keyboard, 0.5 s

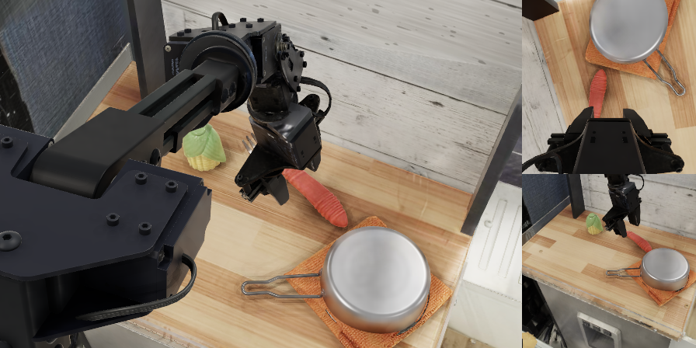R 24 537 368, 21 98 3, -62 16 -77, 35. Camera 600, 0 83 56, 100 0 0

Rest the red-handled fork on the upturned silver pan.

> d8 f20 w16 e7 j11
